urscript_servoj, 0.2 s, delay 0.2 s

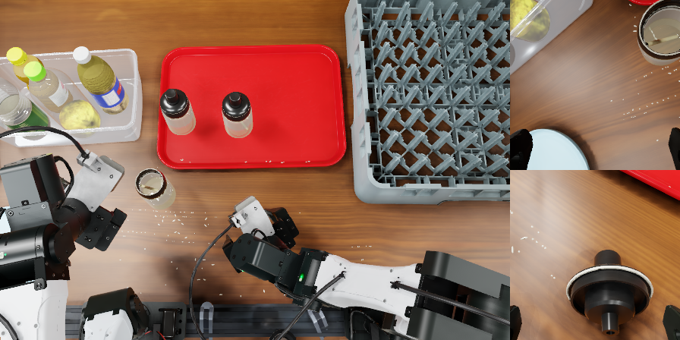R joints 69 87 28 8 25 26, 177 29 36, 58 38 -72, 56 -83 1, 91. L joints 14 48 51 -64 -1 45, 193 295 191, 47 11 -87, -44 -83 -34, 90. Camera 18 5 889, 31 1 -95, -1 -100 -2
servoj([1.2022, 1.5221, 0.4821, 0.1396, 0.4298, 0.4492]) # right
rq_move(9) # right
servoj([0.2513, 0.8300, 0.8837, -1.1180, -0.0137, 0.7811]) # left
rq_move(12) # left

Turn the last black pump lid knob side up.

servoj([1.1620, 1.5990, 0.4982, 0.2107, 0.4181, 0.4264]) # right
rq_move(8) # right
rq_move(10) # left
